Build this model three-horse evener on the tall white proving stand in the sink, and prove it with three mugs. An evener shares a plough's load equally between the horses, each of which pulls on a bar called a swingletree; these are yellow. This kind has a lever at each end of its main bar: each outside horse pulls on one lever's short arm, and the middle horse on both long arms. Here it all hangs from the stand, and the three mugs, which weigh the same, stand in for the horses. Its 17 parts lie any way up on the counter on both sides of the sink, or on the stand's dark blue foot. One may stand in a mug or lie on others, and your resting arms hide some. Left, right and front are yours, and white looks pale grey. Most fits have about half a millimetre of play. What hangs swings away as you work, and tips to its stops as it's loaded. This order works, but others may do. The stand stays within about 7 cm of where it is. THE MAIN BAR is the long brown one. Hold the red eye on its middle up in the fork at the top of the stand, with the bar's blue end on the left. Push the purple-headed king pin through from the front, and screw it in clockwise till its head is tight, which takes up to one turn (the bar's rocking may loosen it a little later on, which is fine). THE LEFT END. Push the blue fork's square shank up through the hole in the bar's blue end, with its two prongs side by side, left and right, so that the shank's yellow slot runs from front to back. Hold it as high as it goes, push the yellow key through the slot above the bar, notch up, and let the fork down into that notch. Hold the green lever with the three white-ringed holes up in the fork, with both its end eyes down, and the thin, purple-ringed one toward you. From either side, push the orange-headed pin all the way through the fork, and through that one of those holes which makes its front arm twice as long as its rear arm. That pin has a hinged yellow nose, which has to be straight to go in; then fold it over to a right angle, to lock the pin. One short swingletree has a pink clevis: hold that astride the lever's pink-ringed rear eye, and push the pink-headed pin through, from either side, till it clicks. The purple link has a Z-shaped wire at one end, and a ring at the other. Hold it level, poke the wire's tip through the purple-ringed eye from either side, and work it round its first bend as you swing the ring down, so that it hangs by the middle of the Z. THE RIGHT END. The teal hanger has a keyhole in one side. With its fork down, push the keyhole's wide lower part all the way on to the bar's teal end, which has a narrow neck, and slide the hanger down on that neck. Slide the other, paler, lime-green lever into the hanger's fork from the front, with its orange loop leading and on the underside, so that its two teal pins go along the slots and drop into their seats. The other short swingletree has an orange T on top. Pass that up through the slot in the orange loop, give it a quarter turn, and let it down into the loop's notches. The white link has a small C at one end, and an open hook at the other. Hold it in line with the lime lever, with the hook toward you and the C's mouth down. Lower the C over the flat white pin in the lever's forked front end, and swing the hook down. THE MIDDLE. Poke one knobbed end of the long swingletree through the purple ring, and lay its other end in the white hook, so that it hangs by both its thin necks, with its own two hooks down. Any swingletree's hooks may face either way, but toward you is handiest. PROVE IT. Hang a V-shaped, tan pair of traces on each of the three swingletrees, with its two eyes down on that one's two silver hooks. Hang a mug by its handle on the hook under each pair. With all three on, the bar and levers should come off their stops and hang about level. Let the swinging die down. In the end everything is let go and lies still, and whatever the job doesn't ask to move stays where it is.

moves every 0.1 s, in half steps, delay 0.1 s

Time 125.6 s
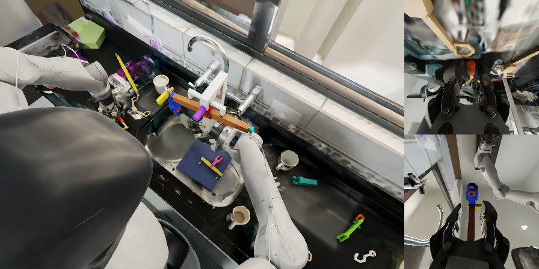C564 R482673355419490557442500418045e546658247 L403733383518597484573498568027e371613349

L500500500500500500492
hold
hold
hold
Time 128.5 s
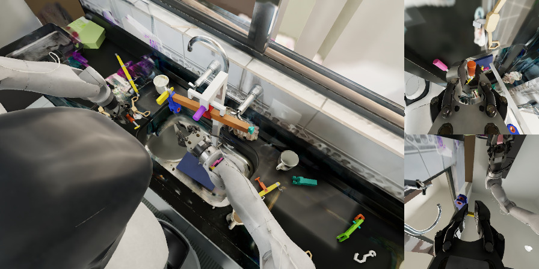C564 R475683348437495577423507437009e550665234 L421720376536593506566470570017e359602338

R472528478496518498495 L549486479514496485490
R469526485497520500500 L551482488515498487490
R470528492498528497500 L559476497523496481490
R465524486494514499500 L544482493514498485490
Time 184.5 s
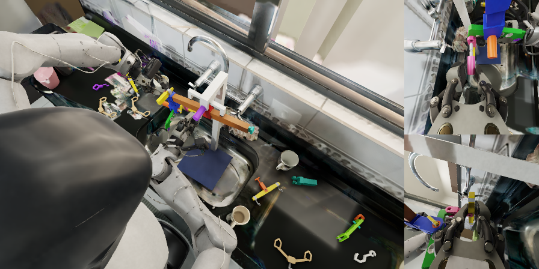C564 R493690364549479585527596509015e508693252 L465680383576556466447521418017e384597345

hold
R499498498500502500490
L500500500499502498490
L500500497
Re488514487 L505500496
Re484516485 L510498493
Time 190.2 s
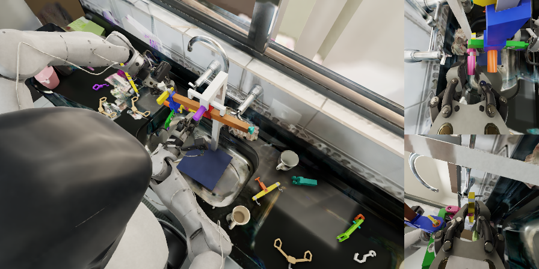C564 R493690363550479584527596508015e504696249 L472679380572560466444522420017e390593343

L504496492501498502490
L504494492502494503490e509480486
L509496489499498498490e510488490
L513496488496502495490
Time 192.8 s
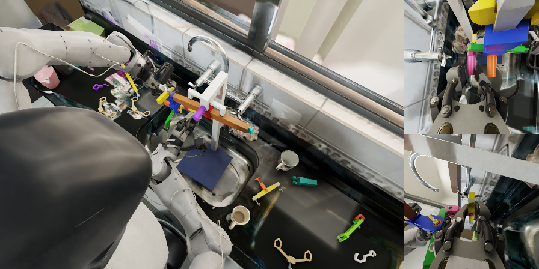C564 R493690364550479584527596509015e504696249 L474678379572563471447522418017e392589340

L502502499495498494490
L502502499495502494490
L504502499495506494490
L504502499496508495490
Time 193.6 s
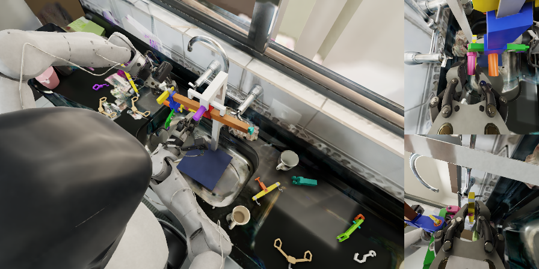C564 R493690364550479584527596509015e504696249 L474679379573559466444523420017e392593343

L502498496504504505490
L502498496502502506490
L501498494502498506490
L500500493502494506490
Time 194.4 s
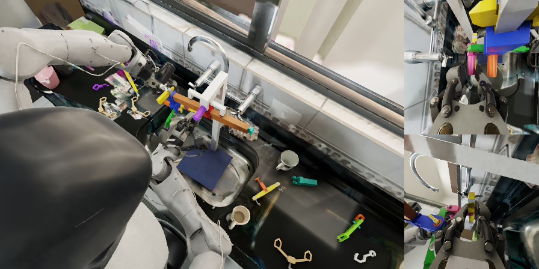C564 R493690364550479584527596509015e504696249 L474678379570565470445523420017e393589340

L513500488493502493490
L512500486495502494490
L511498487
L511496487
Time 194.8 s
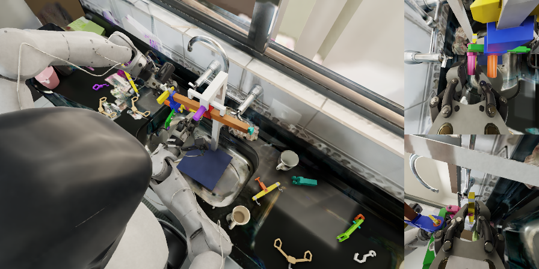C564 R494690363550479584527596508015e504696249 L475679379572563469446523419017e393591341

R496498501 L511496487
R496498501 L511496487
R496498501 L511496487
R496498501 L511496487
R496498501 L509496486
R496498501 L509496486
R496498501 L511496487
R496498501 L511496487
R496498501 L509496486
R496498501 L509496486
R496498501 L505498494499502498490
R496498501 L500500500500500500490
R496498501 L502500499500500500509
hold
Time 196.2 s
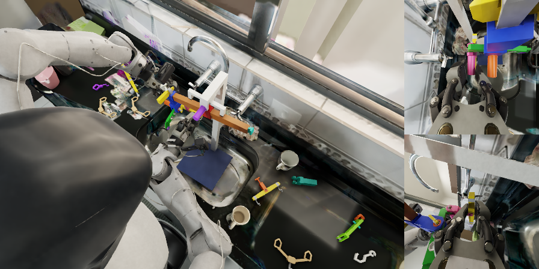C564 R493690363550479584527596508014e504696249 L474679379572563469445523419017e393591341

hold
hold
hold
L502500496499500498514
L502500496499500498512
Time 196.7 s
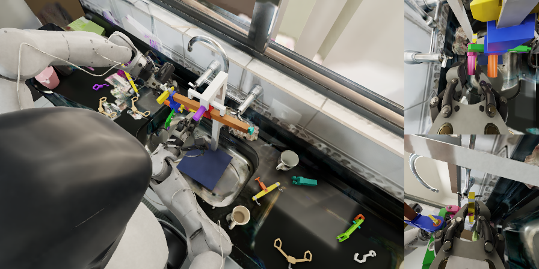C564 R493690364550479584527596509014e504696249 L475679379572562469445523419019e393591341

R504502499 L500500497498500501507
R509506499
R509506499
R507504500
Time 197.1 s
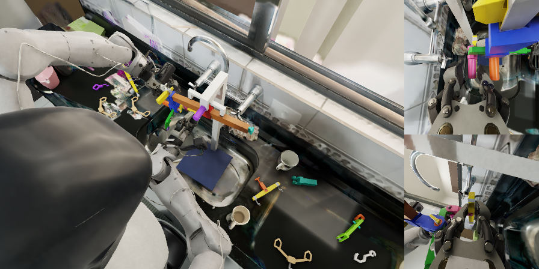C564 R492689364549478584527596509014e503696249 L475678379572562469445522419028e393591341

R504504499
R504502499
L483486507
L465472513
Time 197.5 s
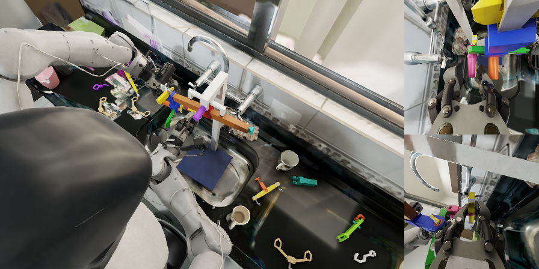C564 R493690364550478584527596509014e503696249 L474678379571563468445522419028e392590341

L460464519
L459464518
R498506497496496498490e501510484 L475478510
R495512494495492496490e508514477 L492492506
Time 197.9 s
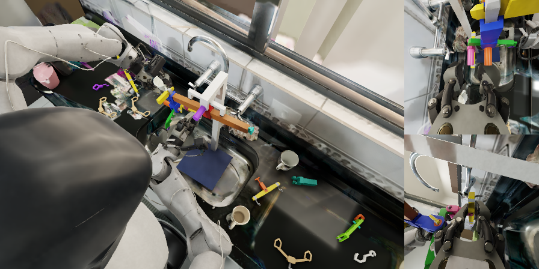C564 R493690364549479585527596509014e504697249 L467672381571563469445522419028e388589339

R496520488491494501490
R495522486489498505490
R492518486490500507490
R491518484490502507490 Le512494496
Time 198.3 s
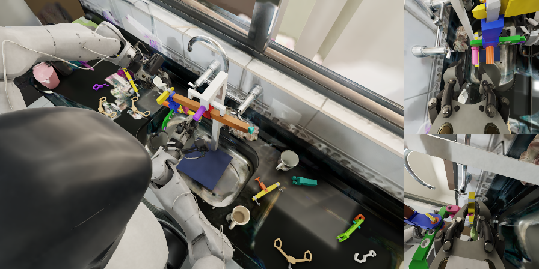C564 R492693362547485587525597503014e504699245 L467672382571563469445522419028e387588339

R491516484490502507490 Le515494497
R489514485490502507490
R493506490495500504514
R495500496
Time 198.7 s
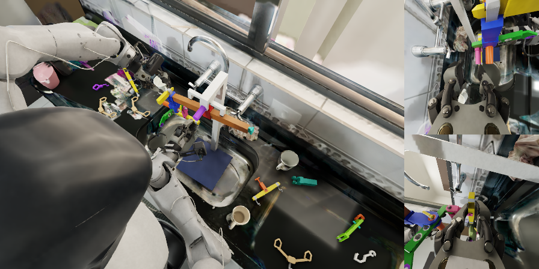C564 R491696359549492587521598497015e503700243 L466672382571563469445522419028e388588339

R497500500500500500496e491504494
R497502500500500500489e491504494
R496502501498500501493
hold
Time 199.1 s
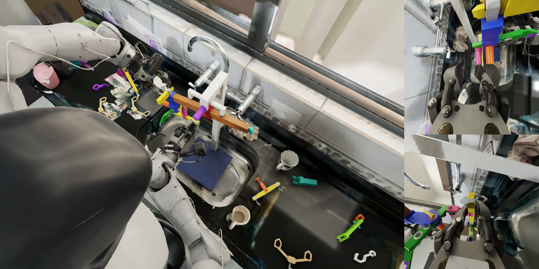C564 R490696358549493587521598496015e502701243 L466672382572562469445522419028e389588339

hold
hold
R500500500500500500513
R500500500500500500513
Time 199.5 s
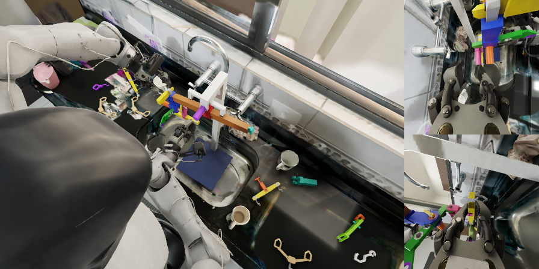C564 R490696358549493587521598496017e502701243 L466672382572562469445522419028e389588339

R500500500500500500508
hold
hold
hold
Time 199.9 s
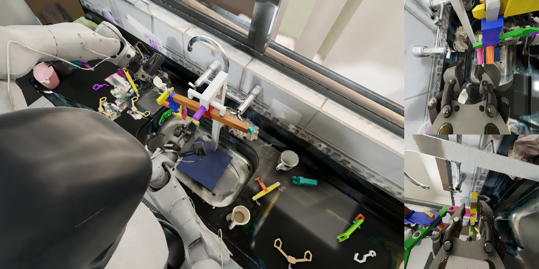C564 R490696358549493587521598496027e502701242 L466672382572562469445522419028e389588339

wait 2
R491502484
R484502472
R482506468
R492506481
R495504486e489510481
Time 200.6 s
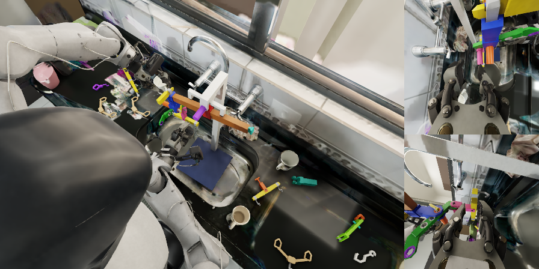C564 R487696354548493587520598497027e501702240 L466672382572562469445522419028e389588338

R494502485e486512481 Le514494495
R493508483 Le516494495
R493504487
R496504488
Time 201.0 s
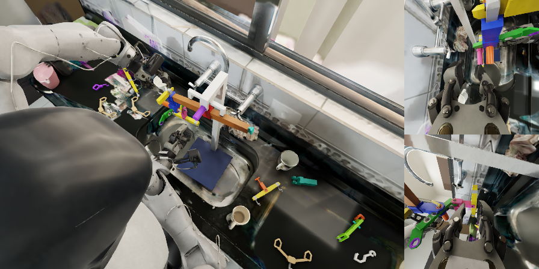C564 R486696351548493587520598497027e499704237 L466672382571563469445522419028e391587338

R496504488
R496504488
R495504489e488508484
R497504492e488508487
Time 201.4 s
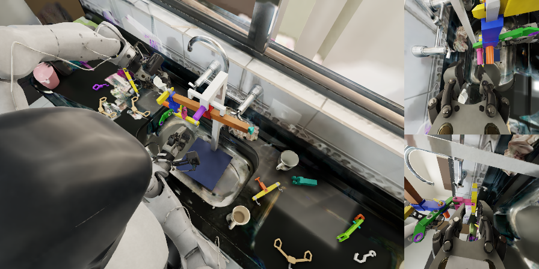C564 R485696349548493587521598497027e499705236 L466672382572562469445522419028e391587338

R500506497
hold
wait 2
R524508485493500500506 L478510511497490502500
R549516469485500503506 L456522522495480506500
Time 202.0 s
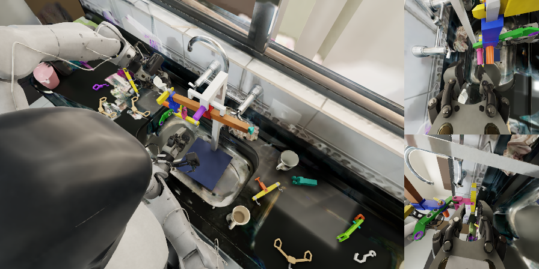C564 R485696348548494587521598495028e499706234 L466672382572563469446522419028e391587338

R567524459482500503500 L443530527493476507500
R546516472488500501500 L463518517495486504500
R544516473488502501506e519506462 L463518517496486505500
R553522467484500502506e520506453 L454524521495480506500
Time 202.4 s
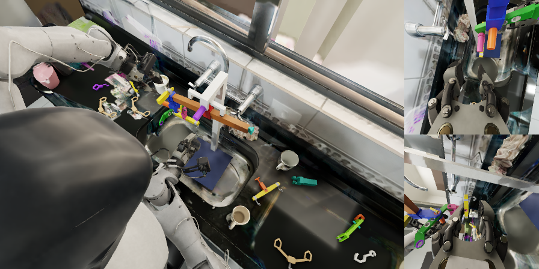C564 R494699342548503588519597486033e505707226 L457677387573565477457517412028e388587338

R567526459482502503500 L443530524491476509500
R546518472490502503500 L463520514495486506500
R544514473488500501506 L465518516496486505505
R553520467484500502506 L454522521495480506505
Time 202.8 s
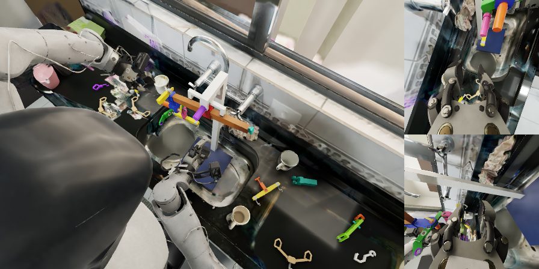C564 R504702336548513587517596476039e509707219 L448681391572567484468512406029e386587338

R568520461484502502500 L443530527493476507500
R544516473488500501500 L465520516494484505500
R547512473487500499505 L463520514494486505500
R555514467481500501505 L452524522495480506500
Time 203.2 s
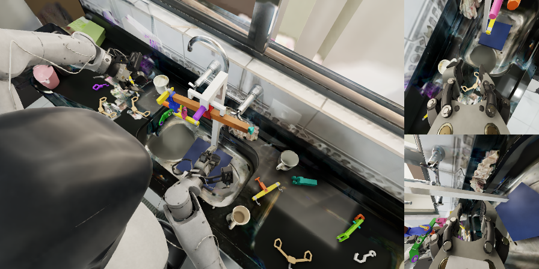C564 R514705331547523585516593466044e515706212 L439686395571570491480507402033e384588338

R571512461481502501500e528488460 L440532526493476507500
R546506474488500501500 L463522514495486506500
R547508473486500501500 L463522514495486506500
R558510471480498500500 L454524521493480507500
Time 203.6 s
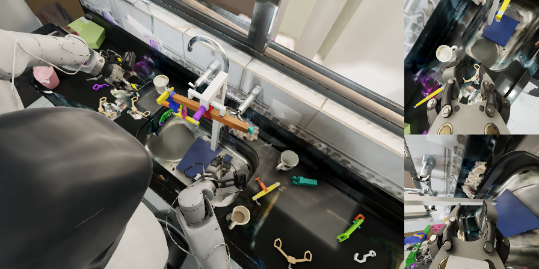C564 R524707325546534582515588456047e520703206 L430690399569573497493503400033e383589339

R574504466479500498500 L442532525491476509500
R551498478487502499500 L462522515496486505500e486510505
R551496478487502499500e546470492 L462522515496486505506e484510505
R557502473478498501500e557458491 L455522523494480505506
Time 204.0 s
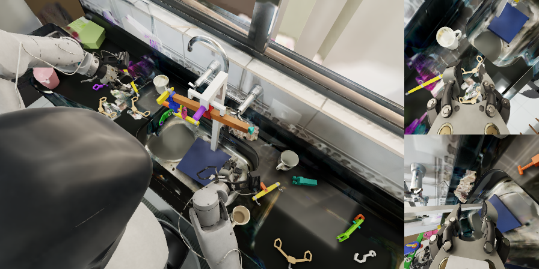C564 R534709320545545577514582444047e526700203 L421695403565576503506500400034e383591340

R579492470476498495500 L444528525493478507500
R555492480488500497500 L462522515495486506500
R559494479486502495500 L463522514495484506500
R561506475478500501500e571420496 L454526521493480507500
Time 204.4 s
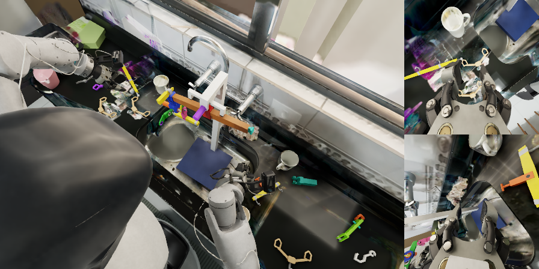C564 R545709315544555571515574434047e538690201 L412699408561579509519496402038e382593342

R584498473478502496500e576406496 L442532522491478509500e483520510
R564492483486504495500 L462520515496486505500e479514505
R561498485488504497500 L466520515495486504500
R564510483481504501500e537436503 L455524523495480506500
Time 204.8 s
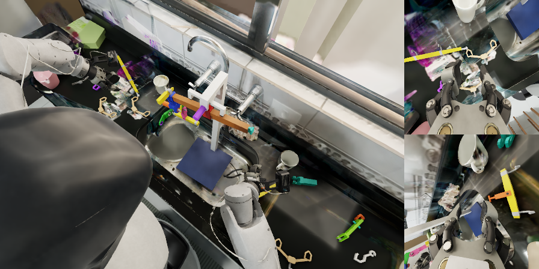C564 R556709311543564563514565425047e549677201 L403704411556582513532494405038e380596343

R584508479478506501500e542420507 L440532523493476507500
R563496489488506497500 L462522513494486505500e479516505
R562500490489508498500 L463522514495486506505e474518504
R562516490484506502500e520446518 L459522522495480504505
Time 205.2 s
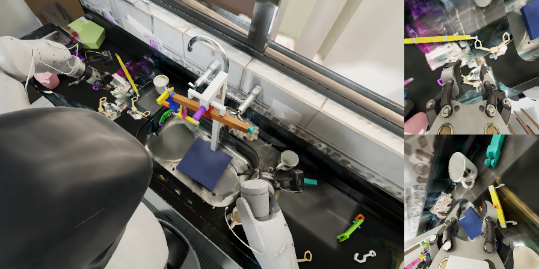C564 R567711309544572554511556418047e554666203 L394709415549585517545492411039e379600345

R582514487481510501500 L447528526495478506500
R561502493489508498500 L462522513495486506500
R558502495489506498500 L462522513495486506500e476520505
R560514494482506503500e513444532 L454526521494480505500e468528503
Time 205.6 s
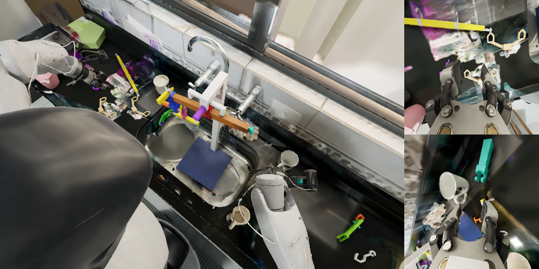C564 R579714307545578544506546412047e557657206 L385713419543588520556491418043e378604347

R579510490481510501500 L449528525494478505500
R558498498490506500500 L467518516496486505500
R554504496490506500500 L466520515496486505500
R563514491484508502500 L454526521495480506500e471536504
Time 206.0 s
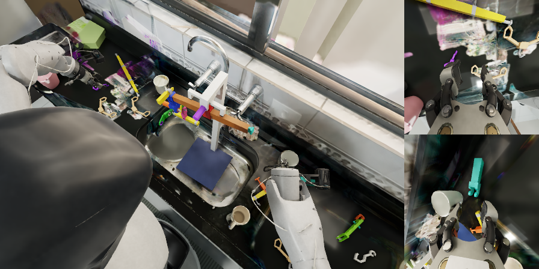C564 R590717306544583533501537407047e559648213 L377717423537590522567491426043e374609349

R572512490483508500500 L448530520493480507500e464542504
R555502497489506498500 L468518518496486501500
R527496500495504496500 L475514516497488502505
R508496501e499472516 L471516511497488502505
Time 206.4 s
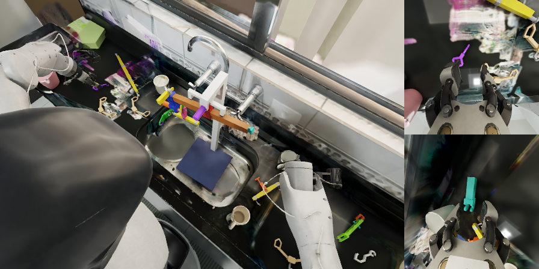C564 R600719304545586524497528404047e559642220 L368722427530592523576491435043e370616350

Re499468513 L473516510498490504500
R507494500 L476514508498490504500
R504496499 L483510507497492502500e482522498
L485510506498494501500e478520496
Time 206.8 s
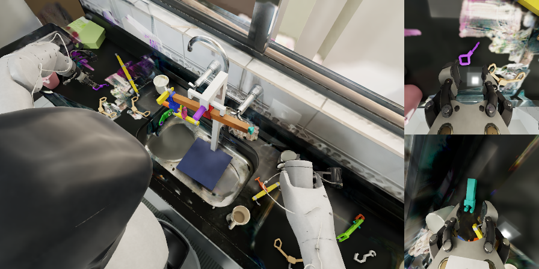C564 R601719305545586523497527404047e558638222 L363724429526594523580493441047e370620351

R502502496e497468512 L490506507499496498500
R502502496e495460516 L490506503498496501500
R506492501 L488506504
R500496503 L490506503498496501500
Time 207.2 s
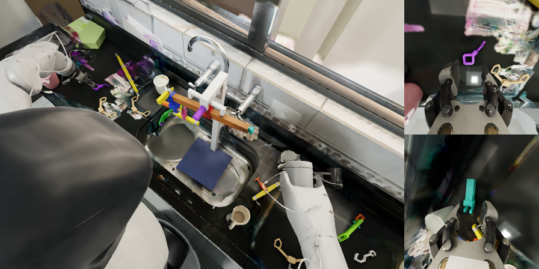C564 R601719304545586523497527404047e558634223 L361726430524594524582493444047e368623350

L491506501
Re495472514 L496504501
Re495474514
R504496499
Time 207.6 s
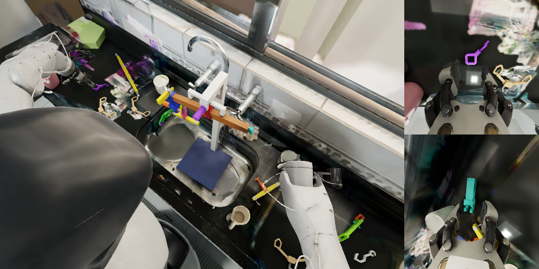C564 R601719304545586523496527404047e558633224 L360726431523594523583493445047e368625351

hold
hold
hold
hold
